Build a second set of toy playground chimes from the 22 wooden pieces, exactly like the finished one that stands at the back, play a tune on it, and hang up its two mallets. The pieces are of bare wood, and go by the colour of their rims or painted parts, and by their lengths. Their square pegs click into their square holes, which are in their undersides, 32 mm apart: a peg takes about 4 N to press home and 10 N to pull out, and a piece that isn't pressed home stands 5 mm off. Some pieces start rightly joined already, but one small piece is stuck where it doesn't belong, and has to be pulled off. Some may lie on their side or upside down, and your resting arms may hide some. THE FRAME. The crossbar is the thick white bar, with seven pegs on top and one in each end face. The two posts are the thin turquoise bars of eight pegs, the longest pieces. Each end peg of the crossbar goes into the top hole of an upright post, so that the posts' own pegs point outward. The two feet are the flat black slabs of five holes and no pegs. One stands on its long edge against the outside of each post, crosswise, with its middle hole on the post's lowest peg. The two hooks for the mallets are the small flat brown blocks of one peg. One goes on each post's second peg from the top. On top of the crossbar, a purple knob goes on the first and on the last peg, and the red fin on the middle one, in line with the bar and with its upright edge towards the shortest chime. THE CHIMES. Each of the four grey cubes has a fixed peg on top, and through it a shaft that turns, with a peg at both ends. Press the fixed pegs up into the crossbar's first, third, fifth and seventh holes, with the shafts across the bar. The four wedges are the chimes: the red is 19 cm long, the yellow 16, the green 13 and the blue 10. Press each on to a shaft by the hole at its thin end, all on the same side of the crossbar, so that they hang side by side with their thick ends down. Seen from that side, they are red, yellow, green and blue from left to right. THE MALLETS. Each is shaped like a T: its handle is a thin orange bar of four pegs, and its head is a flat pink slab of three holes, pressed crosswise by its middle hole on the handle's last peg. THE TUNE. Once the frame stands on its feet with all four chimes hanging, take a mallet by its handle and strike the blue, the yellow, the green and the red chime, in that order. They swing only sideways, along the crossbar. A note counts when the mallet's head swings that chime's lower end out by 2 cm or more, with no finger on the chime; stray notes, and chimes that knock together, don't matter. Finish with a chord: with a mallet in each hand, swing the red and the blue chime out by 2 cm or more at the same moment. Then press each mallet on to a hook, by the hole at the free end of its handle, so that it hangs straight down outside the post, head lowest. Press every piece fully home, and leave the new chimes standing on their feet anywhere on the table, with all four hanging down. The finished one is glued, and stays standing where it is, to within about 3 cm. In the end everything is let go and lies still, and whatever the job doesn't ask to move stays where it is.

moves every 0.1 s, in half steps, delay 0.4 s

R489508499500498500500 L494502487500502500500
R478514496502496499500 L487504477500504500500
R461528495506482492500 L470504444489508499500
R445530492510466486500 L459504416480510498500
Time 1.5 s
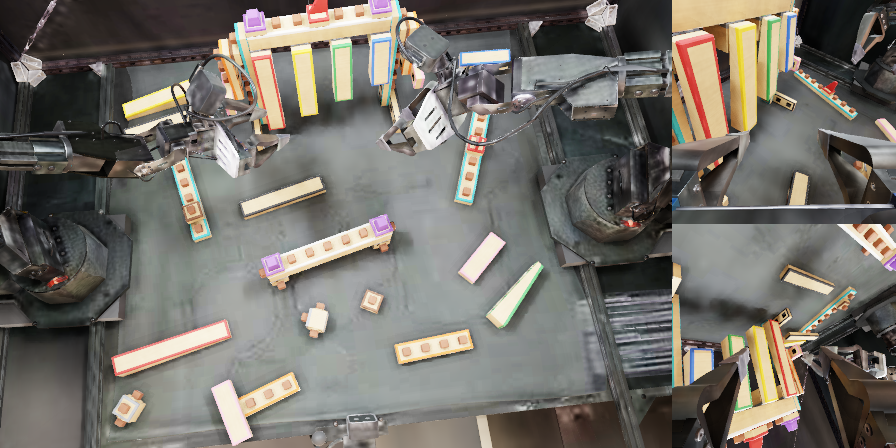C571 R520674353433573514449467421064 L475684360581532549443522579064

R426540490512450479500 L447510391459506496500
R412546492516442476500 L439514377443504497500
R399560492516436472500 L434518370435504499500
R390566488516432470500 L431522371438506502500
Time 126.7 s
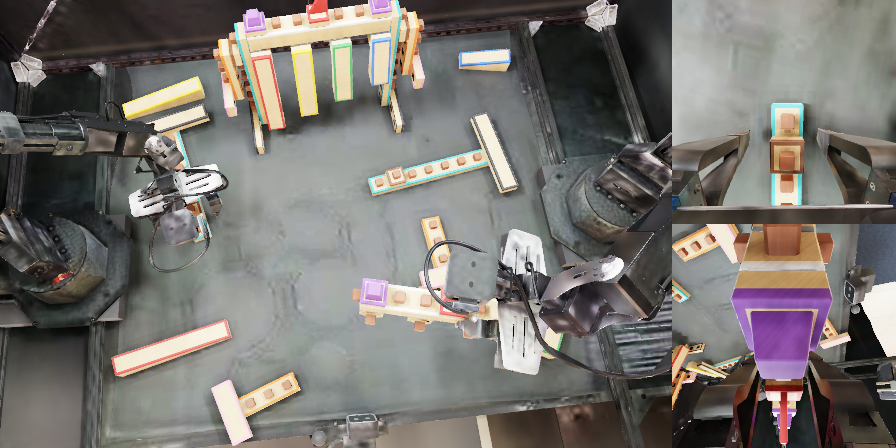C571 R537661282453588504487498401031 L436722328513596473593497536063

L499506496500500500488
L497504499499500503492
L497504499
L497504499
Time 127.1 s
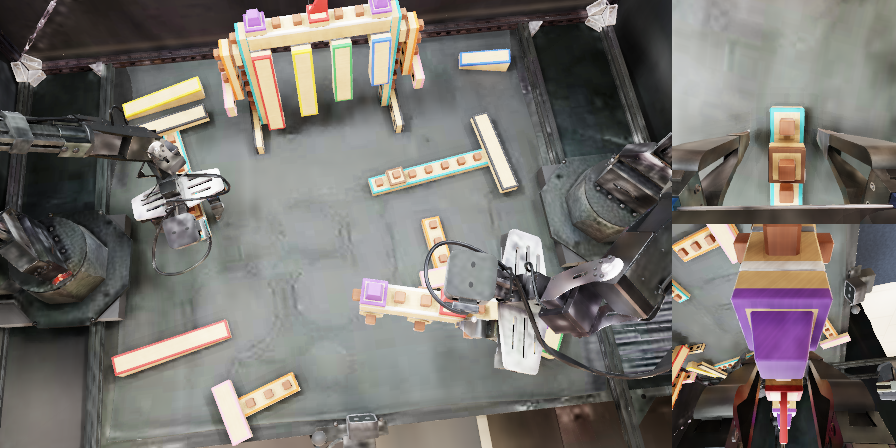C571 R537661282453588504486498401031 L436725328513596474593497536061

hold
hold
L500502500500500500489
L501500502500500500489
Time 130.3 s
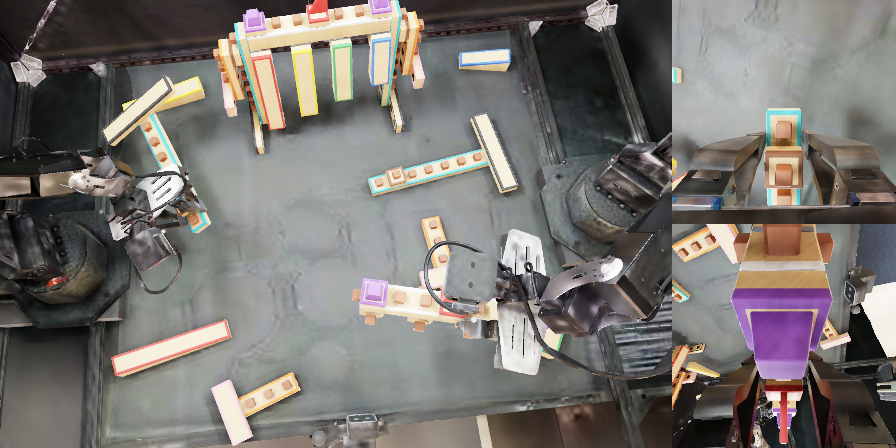C571 R537661282453588505486498401031 L441703325555583502575449542031

L582404435458500438490
L590410432450502446490
L601416427447506451490
L608414423447508451490
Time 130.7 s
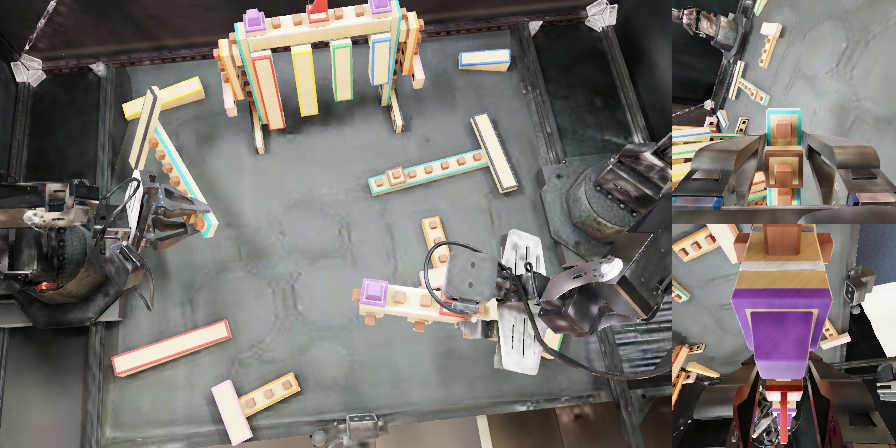C571 R537661282453588505486498401031 L451684316589546505538422549031

L612428417440510454490
L615442418431512454490
L608466429431512459490
L598484438434514462490
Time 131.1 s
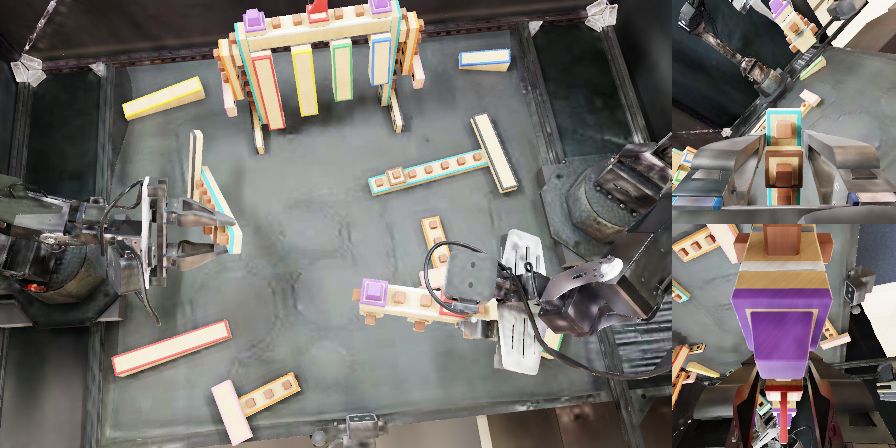C571 R537661282453588505486498401031 L466669305599515495514434574031

L579500450442516468490
L563514462449516472490
L557514476464512480490
L557510480477508486490
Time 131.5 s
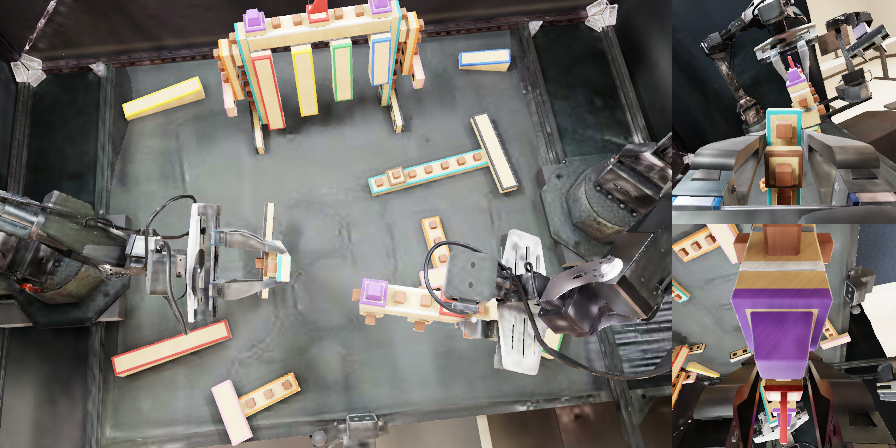C571 R537661282453588505486498401031 L484662292599487489506470595031

L539500490489504491490
L518496498496500495490
L508490504
L506492505
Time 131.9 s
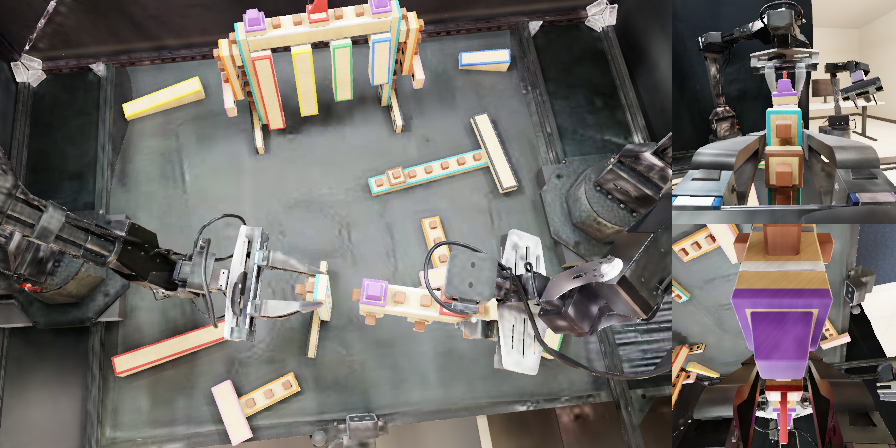C571 R537661282453588505487498401031 L495665287595471488512497599031

L506492505
L503494503
L502492506
L502496506
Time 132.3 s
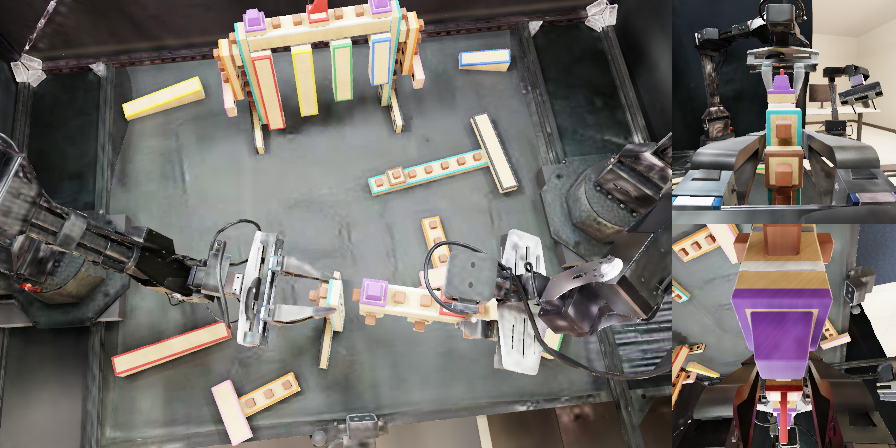C571 R537661282453588505487498401031 L498665285594470488513500599031

L501496504
hold
hold
hold
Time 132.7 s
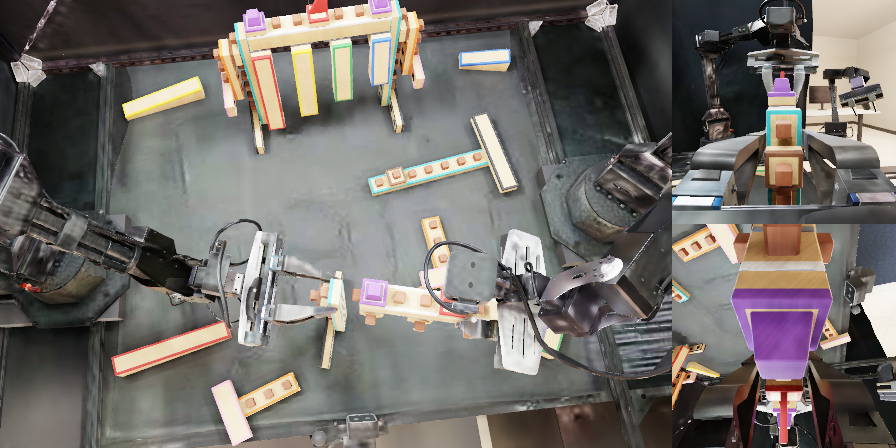C571 R537661282453588505486498401031 L499665286594469488513501599031

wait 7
L508504498502502499490
L515504500
L515504500
L510500499
L510500499
L506500498
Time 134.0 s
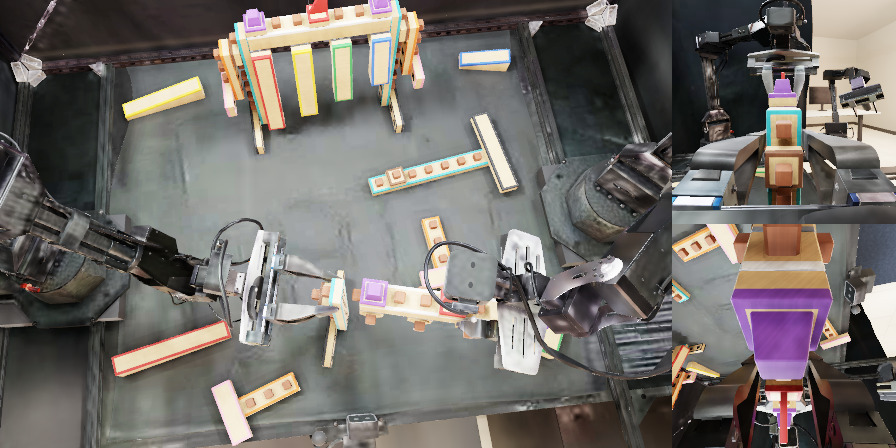C571 R537661282453588505487498401031 L500665286594468487513500599031

L504502501
hold
hold
hold
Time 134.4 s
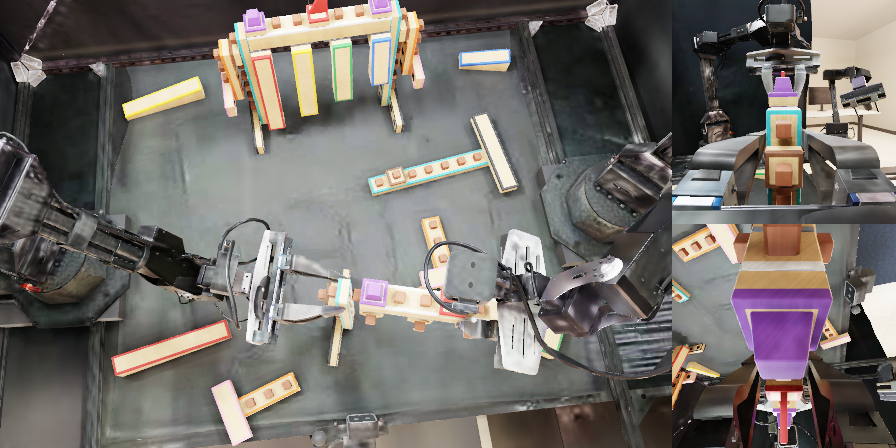C571 R537661282453588505487498401031 L501665286594468487514499599031

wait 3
L503498501
hold
L503502497
L506498498
L508500498
L508502500
L508498500
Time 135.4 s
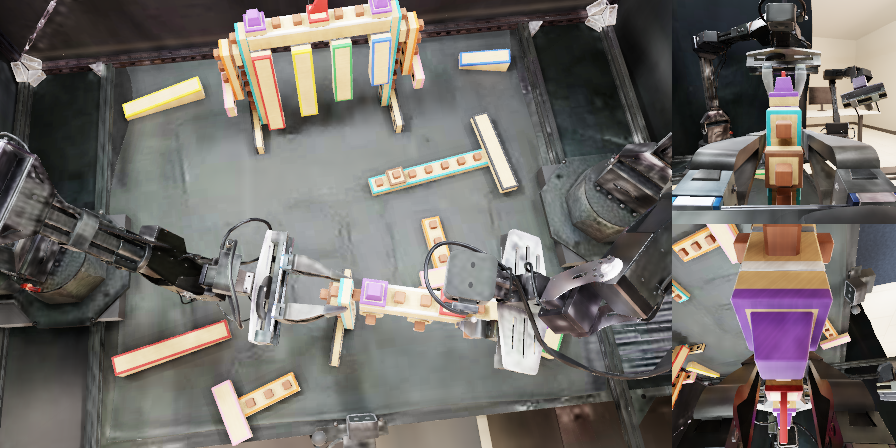C571 R537661282453588505487498401031 L502665286594468487514499599031

L506498498
L504502499
hold
hold
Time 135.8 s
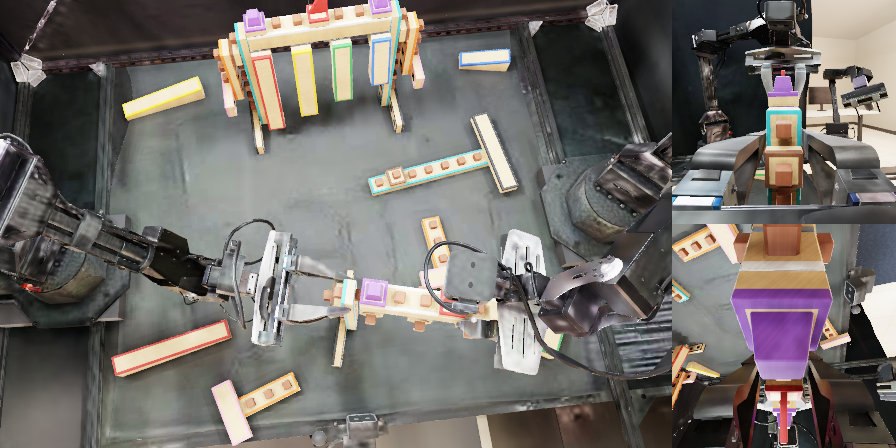C571 R537661282453588505487498401031 L503665285594468487514499599031

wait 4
R495496504 L506498500
R490498507500504500490 L511502501
R487498512 L511500501
R480494517501506504490 L508498504
R475494522502508506490 L506494505
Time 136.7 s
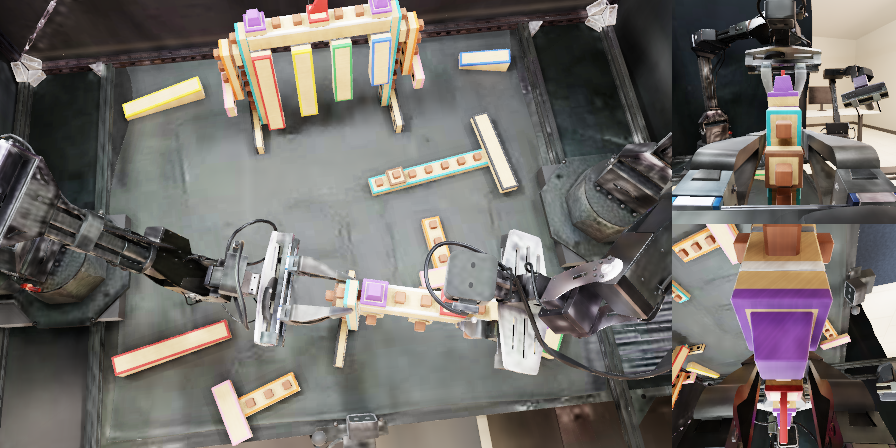C571 R538661282453588504487498401031 L504665285594468487514499599031

R472492525502508506490 L506494506
R472494525502508506490 L506494506504498499490
R472492525502508506490 L506496505508498498490
R472492525502508506490 L506494505499498498490
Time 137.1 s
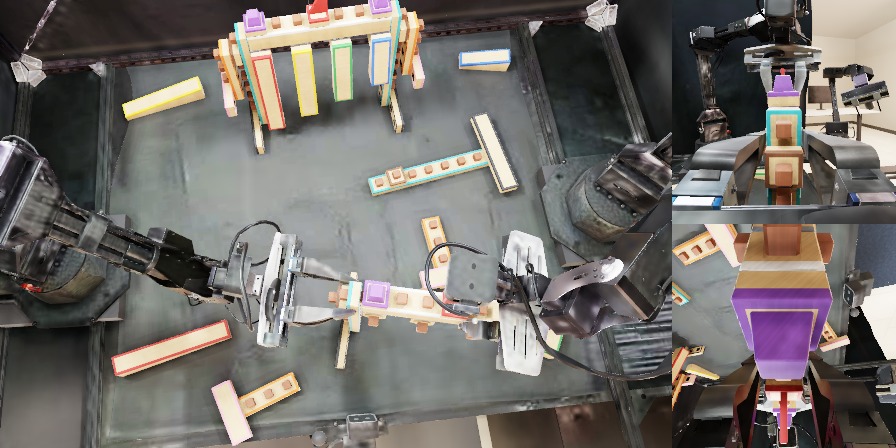C571 R538662282454589504487498401031 L505666285594468487514500599031

R472492525502508506490 L506494505492498500490
R474492523502508506490 L503496503496498499490
R475494520499508504490 L503494501503500497490
R483496514501506504490 L501498497
R488496508499504503490 L499498498
R492496502501502502490 L500496500
R496496499501500502490 L497498499
R499498496 L497496499
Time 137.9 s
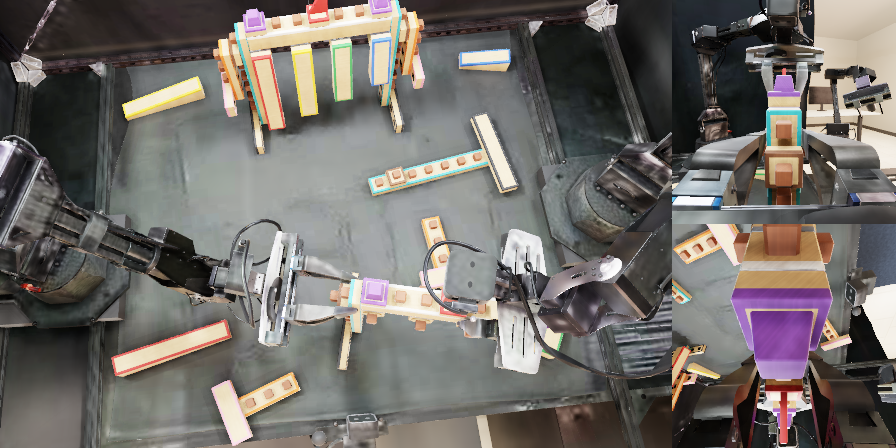C571 R538661282454589505486498401031 L505665285594468487514501599031

R503498491500498500490 L497500497
R502498493
R505498490 L497498497
R507500487498496501490 L497498497502502499490
R507500487 L496498495
R507498487 L497500497
R507498487 L497498497
R507500489 L497498499
R507500489 L497498499
